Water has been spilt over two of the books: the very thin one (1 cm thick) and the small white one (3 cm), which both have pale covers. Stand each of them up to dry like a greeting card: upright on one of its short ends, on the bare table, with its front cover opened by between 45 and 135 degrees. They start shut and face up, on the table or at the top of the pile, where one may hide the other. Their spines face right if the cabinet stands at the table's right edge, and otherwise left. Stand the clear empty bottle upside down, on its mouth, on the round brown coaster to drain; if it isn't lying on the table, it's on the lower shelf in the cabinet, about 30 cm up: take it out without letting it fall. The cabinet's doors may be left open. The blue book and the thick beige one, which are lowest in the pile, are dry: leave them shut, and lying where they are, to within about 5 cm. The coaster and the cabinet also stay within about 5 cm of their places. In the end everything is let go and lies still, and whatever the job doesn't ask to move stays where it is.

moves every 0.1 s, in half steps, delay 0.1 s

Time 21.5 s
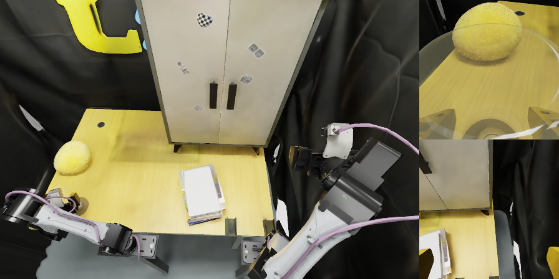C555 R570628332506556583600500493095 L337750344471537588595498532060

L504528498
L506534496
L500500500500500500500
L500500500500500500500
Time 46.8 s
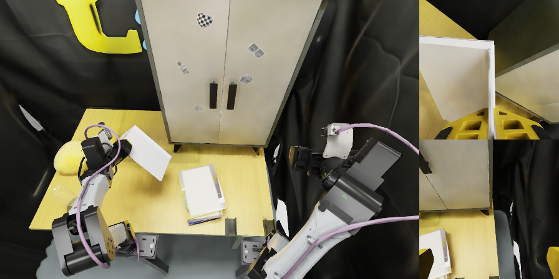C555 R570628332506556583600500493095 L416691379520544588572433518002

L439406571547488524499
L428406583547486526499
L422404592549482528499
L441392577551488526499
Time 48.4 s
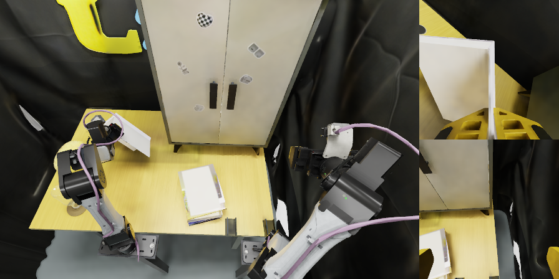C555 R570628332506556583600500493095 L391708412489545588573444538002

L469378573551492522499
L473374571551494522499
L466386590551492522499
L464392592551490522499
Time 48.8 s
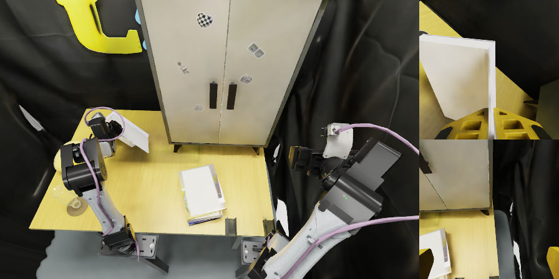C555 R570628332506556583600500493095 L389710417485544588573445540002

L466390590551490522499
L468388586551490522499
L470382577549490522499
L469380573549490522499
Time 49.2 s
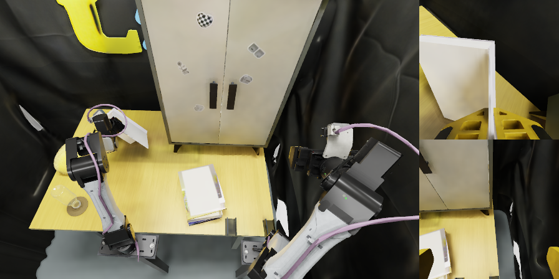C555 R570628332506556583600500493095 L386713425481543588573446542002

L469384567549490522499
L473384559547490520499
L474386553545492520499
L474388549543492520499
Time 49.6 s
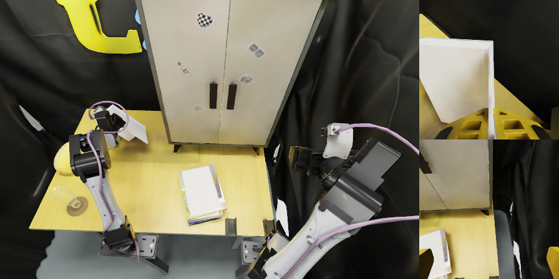C555 R570628332506556583600500493095 L384714431478541589573446543002

L474388547543492520499
L474390547543492520499
L476392545543492518499
L478392541541494518499
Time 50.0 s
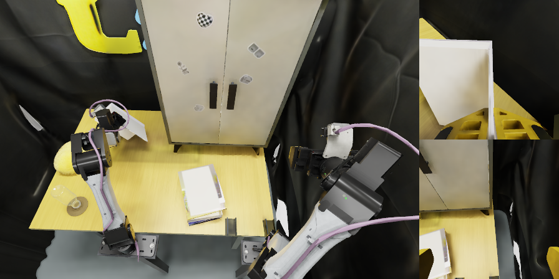C555 R570628332506556583600500493095 L383714434476539589572447543002

L479390533541494518499
L479390529539494518499
L479390529539494518499
L479390529539494518499
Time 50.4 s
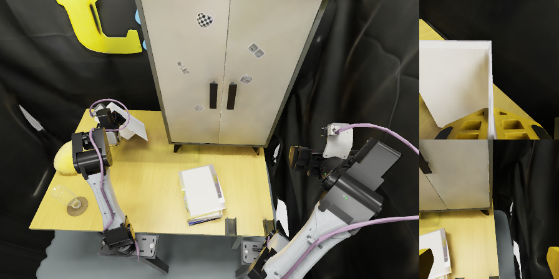C555 R570628332506556583600500493095 L383714435475539589572446544002

L481390529539494518499
L483392527539496518499
L489398525539500516499
L495406522537502512499
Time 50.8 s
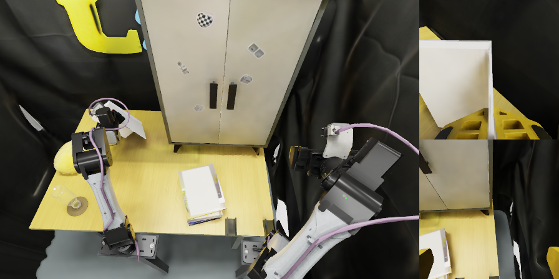C555 R570628332506556583600500493095 L380711437471535589573448544002

L497418518531502511499
L499430514526502509499
L498442510522502507499
L500450508518502505499
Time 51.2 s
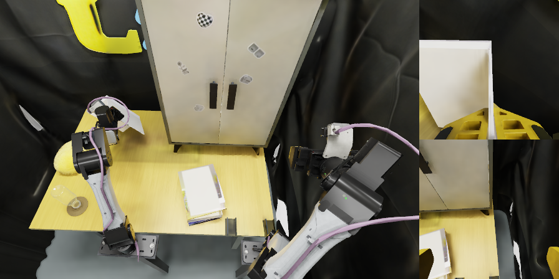C555 R570628332506556583600500493095 L380707438471529591574447541002

L500460506514502503499
L502468504510502502499
L502476502508502502499
L502480502
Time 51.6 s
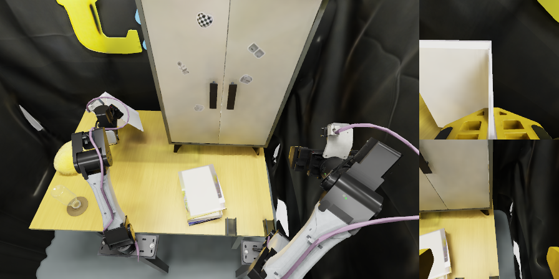C555 R570628332506556583600500493095 L380704439470524592575446538002

L502482502
L502484500
L502486500
L500486500
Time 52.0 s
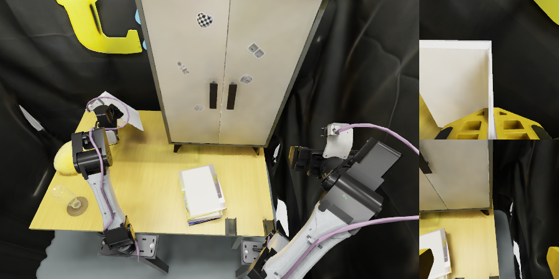C555 R570628332506556583600500493095 L380703439471523593576446537002

L500488500
L500490500
L500494500
hold
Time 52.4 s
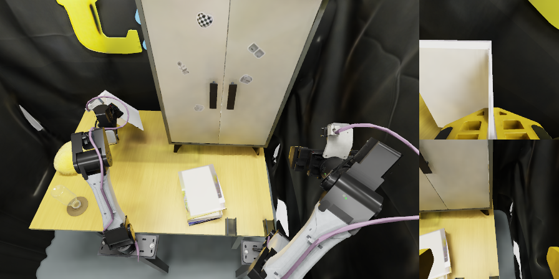C555 R570628332506556583600500493095 L380702439471522593576446536002

hold
hold
L492524498496500510499
L486550495495500522499
L482574495491500530499
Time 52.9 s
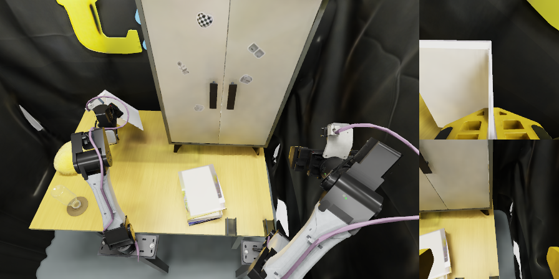C555 R570628332506556583600500493095 L380701440471521593578448536002

L480600493488498535499
L488628491481496533499
L496646490477496531499
L512642491475494531499
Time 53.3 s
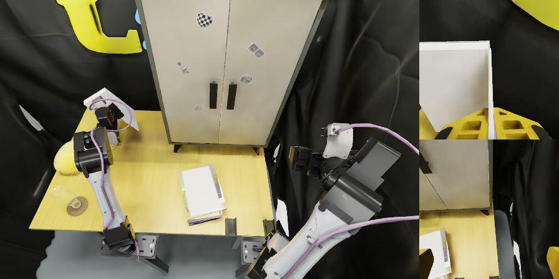C555 R570628332506556583600500493095 L379703441470514594585459533002

L526626495477494531499
L538610496481494531499
L548598500483496531499
L534584496487498523499
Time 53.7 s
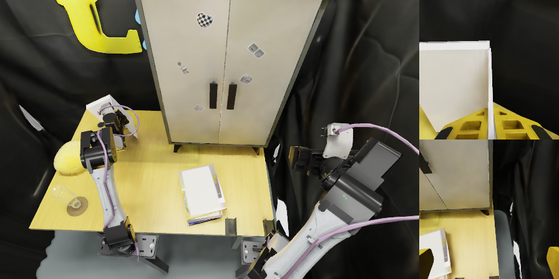C555 R570628332506556583600500493095 L384715442467515593590475536002

L524584495485496523499
L516584493485492521499
L510586492485490523499
L502582490485490517499
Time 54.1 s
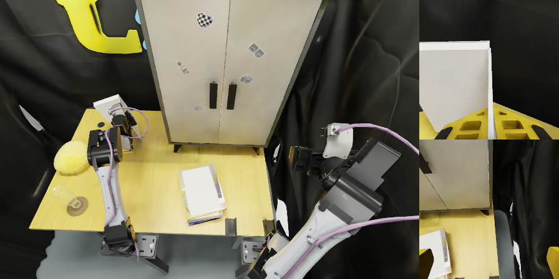C555 R570628332506556583600500493095 L390717443468513594592482534002

L502580490485490515499
L506572494487492515499
L508570496489494515499
L510570498489496515499
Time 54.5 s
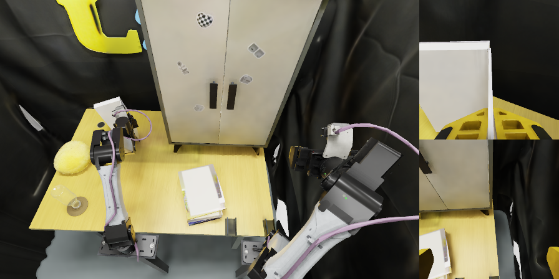C555 R570628332506556583600500493095 L391721443465513593592488536002

L510570498489496515499
L508572496487494515499
L504568494487494513499
L500566492486494511499
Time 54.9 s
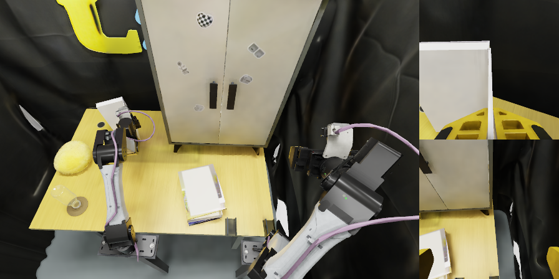C555 R570628332506556583600500493095 L393722444465512593593492536002

L496562492488494509499
L494562490488494507499
L494562490488494507499
L494564490488494505499
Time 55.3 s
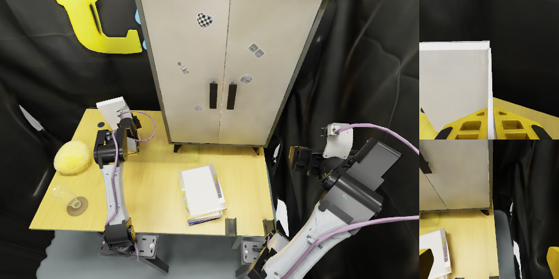C555 R570628332506556583600500493095 L393722444465511593593493536002

L496562490488494505499
L498550490488496503499
L500526494492498500499
L502504500
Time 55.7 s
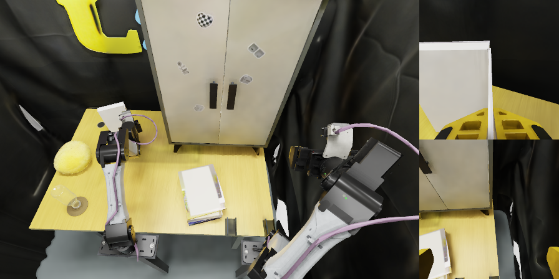C555 R570628332506556583600500493095 L393730443462515592592497538002

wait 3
L500504500
L500510500
L500512500
L500516500
L500522500
L500524500
L500530500
L500536498
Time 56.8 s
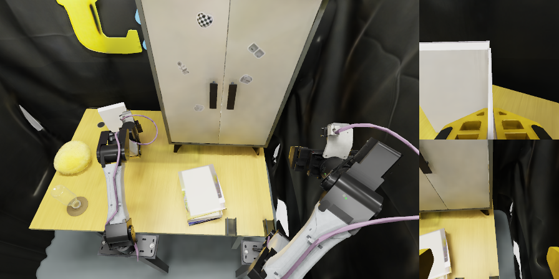C555 R570628332506556583600500493095 L393730443462515591592498538002

L500536496
L500542494
L502548494
L502550492
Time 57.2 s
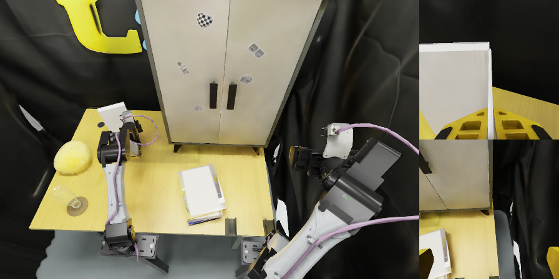C555 R570628332506556583600500493095 L393730444462513592592498539002

L502556492494500498499
L502560490492502496499
L502562490492502496499
L501562488490502494499
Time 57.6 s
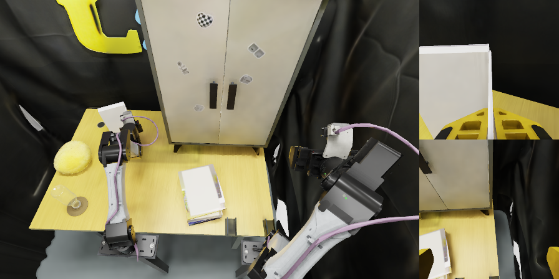C555 R570628332506556583600500493095 L393730444462509592592498539002

L501562488488502495499
L503562488486502493499
L503562488486502493499
L501562488486502493499
L501562488486502493499
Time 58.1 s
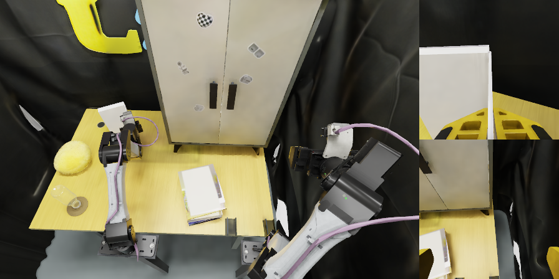C555 R570628332506556583600500493095 L392730444462508592592498539002

L503560488486502493499
L505558488484502493499
L505558488484502493499
L506558490482502493499
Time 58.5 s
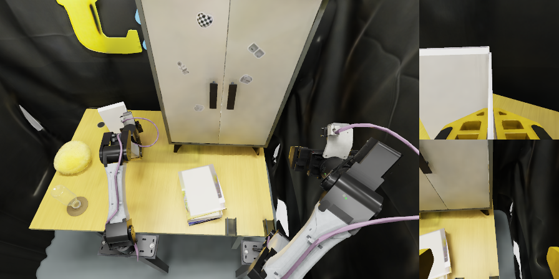C555 R570628332506556583600500493095 L392730444462506592592498539002

L504556490482502493499
L506556490482502493499
L506554490482502493499
L506554490482502493499
L500500500500500500499
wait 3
R496530500494496500500 L500502500500500500520
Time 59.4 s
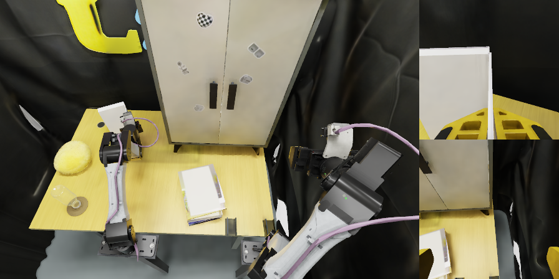C555 R570628332506556583600500493095 L392730444462506592592497539002

R492560500488492501500 L500502500500500500520
R490584498484490501500 L498498500498500502514
R494556500490492496500 L498476504
R496554500490492494500 L498462506506500506521
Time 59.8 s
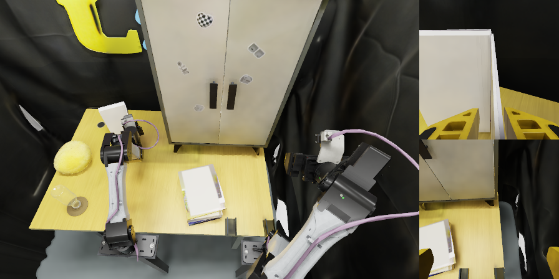C555 R568639331500563578600504496095 L393736443462510592592496538020

R496558502490490492500 L498462506506500506521
R492580502486488495500 L496462506506498506512
R496556502490492494500 L498464506506500504500
R496554504492492492500 L505464486508500504500
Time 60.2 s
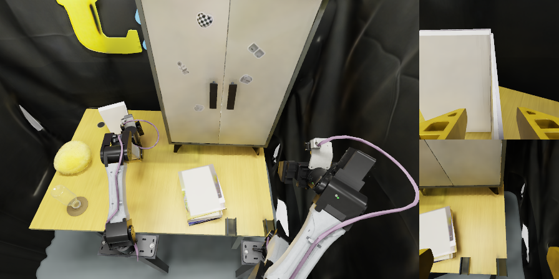C555 R566651331495569572600505501095 L393735443462510592592497538042

R494558506492492492500 L512466465506498502500
R488576505488490495500 L520476449506498502500
R484580509486492497500 L524482445506498502500
R481578515486492497500 L527482443508498502500
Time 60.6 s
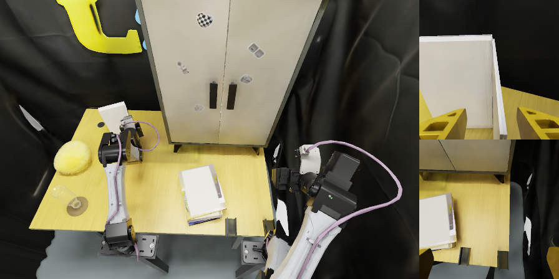C555 R564660331492573568600505507095 L394733438463510592593498538042

R481572517488494497500 L526482445508498502500
R479568523488498497500 L523474443508496500505
R475566527490500496500 L523472439508496500505
R473562529490502496500 L525472439508496500500
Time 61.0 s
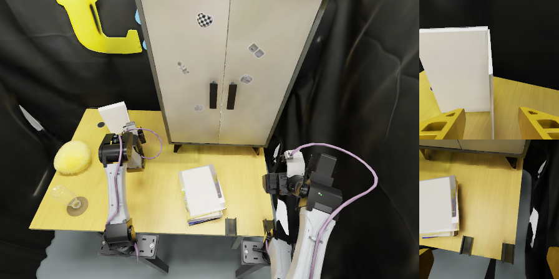C555 R557675333485580558598506517095 L400733427464511592593499537046

R469560533492504498500 L533472440502498496506
R468558538492506498500 L543476438494498492506
R462558542492504498500 L547474438488498491500
R460556544492506498500 L551478438483498487506
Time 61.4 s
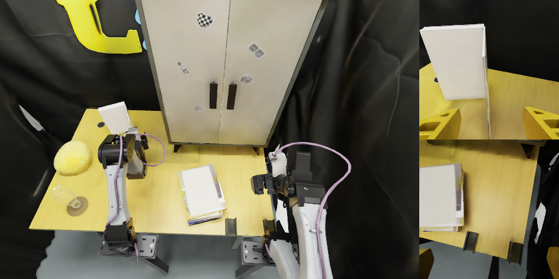C555 R549686336483585551597507521095 L408728416466515593594499535052

R458552548494506500500 L551494436477498485506
R456550548496506500500 L551512430469498483500
R472534539500508500500 L534524446473496487500
R468534538500506500500 L533526442471494487505
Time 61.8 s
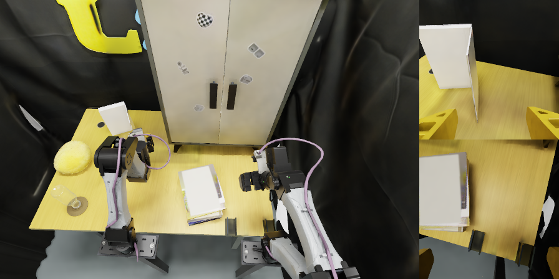C555 R541696342482589543597509523095 L418722408470524592595496531057

R464536540500504500500 L535528436467494487505
R452550542494500500500 L544526422463496488500
R463542532 L535522440471496489500
R464538534496502500500 L533526438469494489506
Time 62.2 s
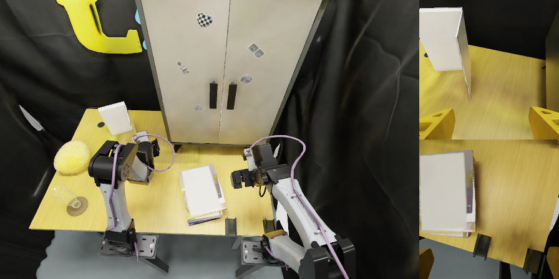C555 R535702346481590539597510524095 L425721401474534590595494530062

R460540536498502502500 L533536430463494490506
R450550540494500500500 L540534416459494490500
R461538532 L531528433468494493500
R460534534498500502500 L527532429466494494506
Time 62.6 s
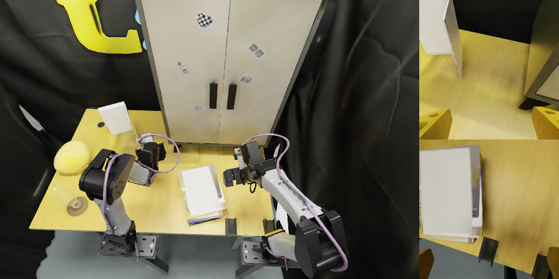C555 R528710350480592534596511526095 L433719393479544587596492528067

R454530540500500502500 L526540421460492494506
R444542547496498502500 L536536410458494492500
R454530540 L527530427466494496500
R471508531 L523530429466492496506
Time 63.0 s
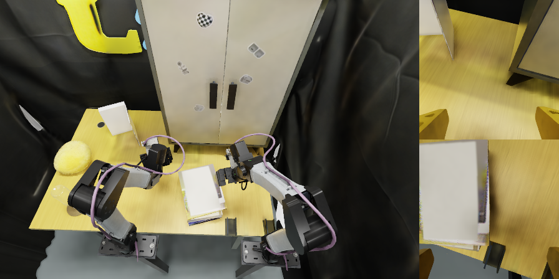C555 R521719354480594528596512527095 L443718382485557581596489525073

R487490521506502504500 L525528427464492498506
R493486516506502502500 L536516420462492496500
R495490512 L529506441472492497500
R494492510 L525506439470492497505
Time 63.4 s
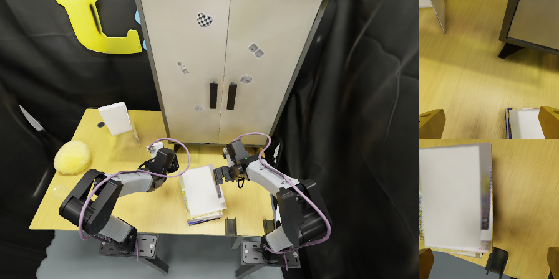C555 R520719355479593529596513527095 L450720374489567573596489525078

R494492510 L525514431468492497505
R496492508 L534510420464494496500
R498498504 L529508437472494497500
L529506437470494495506
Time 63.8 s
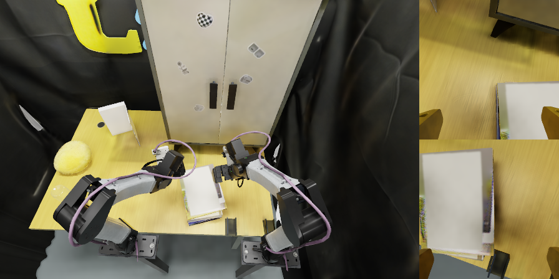C555 R519718357479593531595513527095 L458718364493576564596488525083

L531508431468494495506
L539504426466496494500
L531502437472496495500
L522504445474494497506
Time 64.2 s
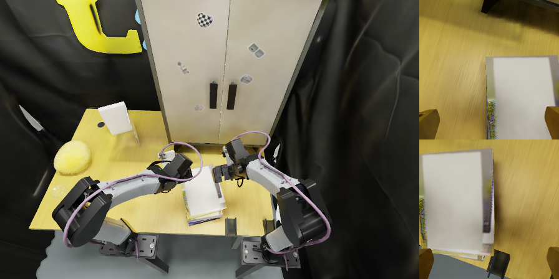C555 R519718357479593530596513527095 L466717356498584555596486525089

L514506449474492501506
L516504453476494501500
L514502459480494501500
L506508464482494503500
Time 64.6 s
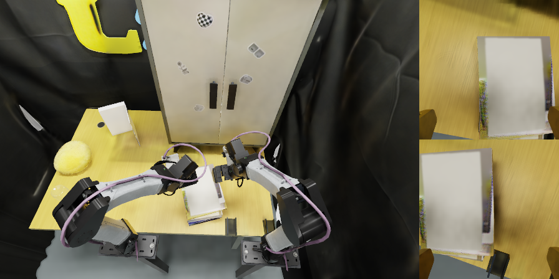C555 R519718357479593531596513526095 L470716350502588548595484526094

L503510468484494505500
L501508474484496505500
L503506478486496505500
L503506478486496505500
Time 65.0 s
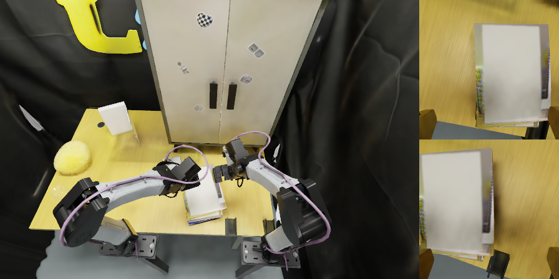C555 R519718357479593531596513526095 L472716347503590544595484527094

L503506476488496507500
L499508480488496507500
L493510486490496508500
L490510490492496508500
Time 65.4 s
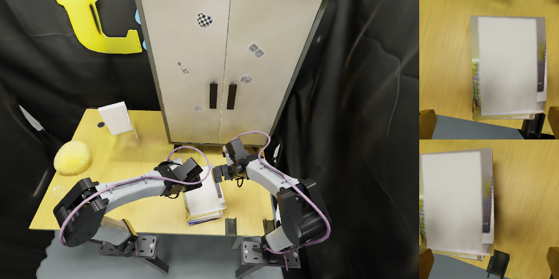C555 R519718357479593531596513526095 L474716345505591542595483527094

L490510492492496508500
L490510494492496508500
L490510494494496508500
L492510494494496508500
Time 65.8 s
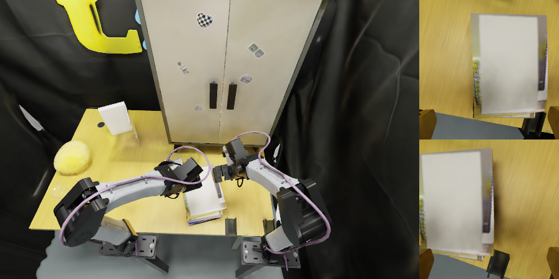C555 R519718357479593531596513526095 L474716344503592540595484528094

L492506496496496506500
L496502498
hold
hold
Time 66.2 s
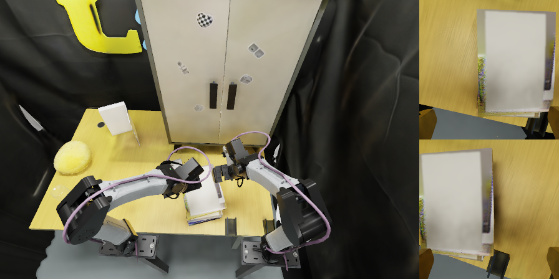C555 R519718357479593531596513526095 L473717343501593538595487529094

hold
hold
hold
R505526512496498510460 L499520514502496500500
R507554524493498520460 L497542522500492500500
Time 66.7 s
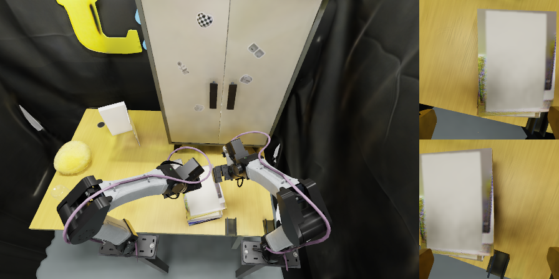C555 R519718357479593531596513527076 L473717343500593538595488530094

R509572530489498527460 L497558530500488498500
R511580532489496531460 L495568532500486496500
R502572536494494536460 L493570532500484496500
R496564540496492538474 L495568530500484494500
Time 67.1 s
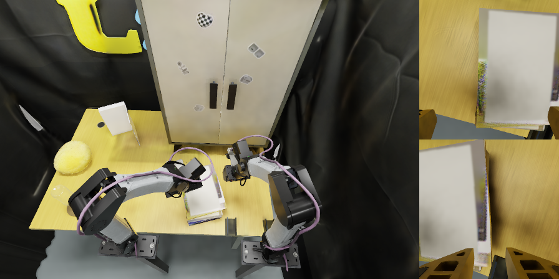C555 R523732361469592523594526522009 L473727347497593536593490535094

R496564540496492538491 L498570534502484492500
R494564540498490538500 L498574534502482492500
R492546542502492536500 L497566530500484492500
R484546539503492532500 L497566528500486492500
